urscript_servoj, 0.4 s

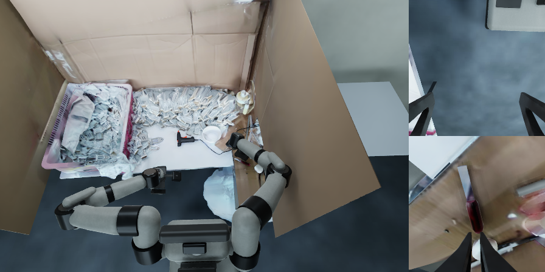R joints -60 34 -72 -76 16 71 -49, 446 -262 57, -13 -16 -98, 77 -63 0, 8. L joints -54 74 -76 -141 -6 59 -58, 295 190 127, -4 3 -100, -100 -2 4, 89. Camera -81 -35 1228, 51 0 -86, -4 -100 -2
servoj([-1.0397, 0.5871, -1.2539, -1.3333, 0.2821, 1.2379, -0.8590]) # right
rq_move(231) # right
servoj([-0.9418, 1.2930, -1.3204, -2.4603, -0.1107, 1.0270, -1.0147]) # left
rq_move(2) # left

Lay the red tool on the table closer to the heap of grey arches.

servoj([-1.0498, 0.4996, -1.3746, -1.2413, 0.1607, 1.1438, -0.9370]) # right
rq_move(159) # right
